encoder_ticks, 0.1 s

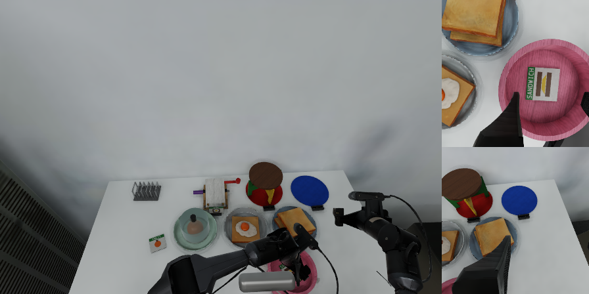R joints -25 52 -49 18 46 -26, 262 -364 266, 71 -9 -70, -11 -99 1, 98. L joints -71 117 -103 2 61 -10, 164 -163 148, 11 -29 -95, -89 -45 3, 78. Camera -101 59 959, 70 -2 -71, -5 -100 -2
1761,2642,1496,2257,2576,1751,98,1238,3380,873,2074,2742,1935,78

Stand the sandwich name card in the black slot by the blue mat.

1761,2642,1496,2257,2576,1751,99,1222,3407,845,2081,2778,1952,79
